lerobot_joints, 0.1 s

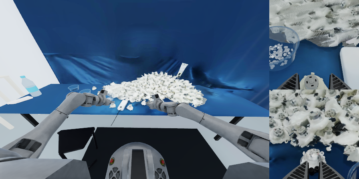R joints -47 -53 -45 -113 66 -29 -25, 507 -104 57, 78 33 -53, 39 -92 0, 16. L joints 61 44 6 -112 -59 62 16, 500 277 67, 73 -15 -67, -21 -98 -1, 49. Base. Camera -120 23 589, 86 1 -51, 2 -100 0
{"right_j1.pos": -46.8, "right_j2.pos": -52.8, "right_j3.pos": -44.7, "right_j4.pos": -112.7, "right_j5.pos": 65.8, "right_j6.pos": -29.2, "right_j7.pos": -25.0, "right_grip.pos": 13, "left_j1.pos": 60.7, "left_j2.pos": 43.8, "left_j3.pos": 5.5, "left_j4.pos": -111.9, "left_j5.pos": -58.8, "left_j6.pos": 61.9, "left_j7.pos": 15.7, "left_grip.pos": 41, "forward.pos": 0.0, "left.pos": 0.0, "turn_left.pos": 0.0}

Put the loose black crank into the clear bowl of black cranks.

{"right_j1.pos": -46.5, "right_j2.pos": -53.2, "right_j3.pos": -44.2, "right_j4.pos": -113.6, "right_j5.pos": 66.7, "right_j6.pos": -29.9, "right_j7.pos": -25.5, "right_grip.pos": 0, "left_j1.pos": 60.6, "left_j2.pos": 44.7, "left_j3.pos": 5.8, "left_j4.pos": -111.8, "left_j5.pos": -59.5, "left_j6.pos": 61.3, "left_j7.pos": 16.1, "left_grip.pos": 42, "forward.pos": -0.1, "left.pos": 0.0, "turn_left.pos": 0.0}
